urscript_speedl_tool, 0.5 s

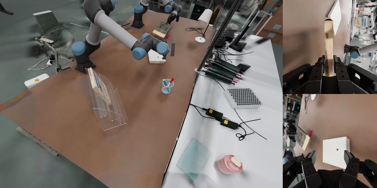R 244 620 952, 27 57 78, 5 80 -60, 59. L 364 696 1646, -56 39 -73, -23 -92 -32, 16. Camera 856, 5 79 61, 100 -7 0

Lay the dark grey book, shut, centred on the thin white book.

speedl(in_tool([0.000, 0.000, 0.000, 0.00, 0.00, 0.00]), a=5) # right
rq_move(78) # right
speedl(in_tool([0.185, 0.053, 0.153, -0.05, -0.17, 0.09]), a=5) # left
rq_move(254) # left
